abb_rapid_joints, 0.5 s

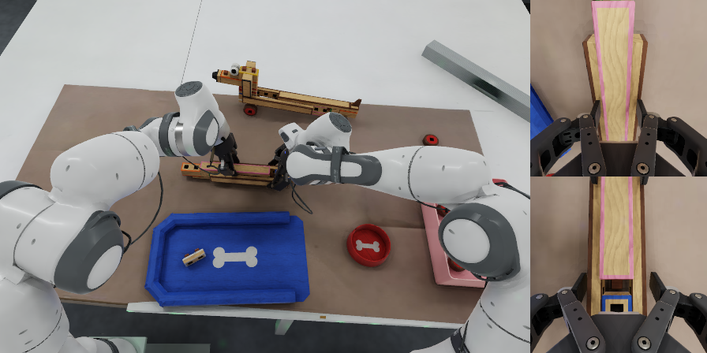R joints -10 36 43 -109 7 152 -70, 569 -1 23, 1 50 -87, 100 -1 1, 81. L joints -38 19 13 -109 -25 131 -97, 571 113 61, -2 -27 -96, 100 -2 -2, 49. Camera 0 -1 975, 51 1 -86, 6 -100 2
T_ROB_R: MoveAbsJ [-10.5,35.5,42.6,-109.4,7.1,151.8,-69.9], vmax, fine, tool0;
T_ROB_R: g_MoveTo 81.4;
T_ROB_L: MoveAbsJ [-38.4,19.1,12.7,-109.4,-25.2,130.5,-96.7], vmax, fine, tool0;
T_ROB_L: g_MoveTo 49.3;

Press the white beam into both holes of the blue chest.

T_ROB_R: MoveAbsJ [-13.2,31.9,44.7,-110.6,8.0,149.2,-70.2], vmax, fine, tool0;
T_ROB_R: g_MoveTo 82.8;
T_ROB_L: MoveAbsJ [-38.1,16.4,13.1,-109.4,-24.3,127.7,-97.0], vmax, fine, tool0;
T_ROB_L: g_MoveTo 49.9;
